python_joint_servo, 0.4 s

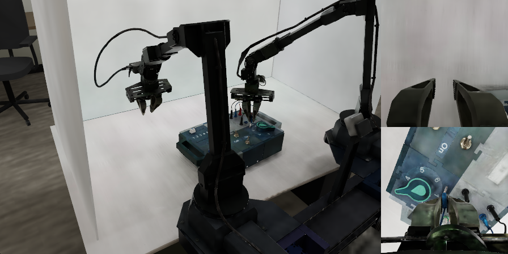R joints 30 12 24 3 59 87, 285 -103 119, -12 -2 -99, 85 51 -11, 6. L joints -8 13 12 1 46 -5, 462 227 177, 32 -2 -95, -7 -100 0, 24. Camera -363 627 672, 69 -49 -53, -58 -82 0
right.servo_j([0.522, 0.205, 0.421, 0.051, 1.038, 1.526])
right.gripper.move(0.006)
left.servo_j([-0.145, 0.228, 0.217, 0.013, 0.796, -0.092])
left.gripper.move(0.024)

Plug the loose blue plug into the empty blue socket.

right.servo_j([0.559, 0.223, 0.329, -0.028, 1.173, 1.690])
right.gripper.move(0.000)
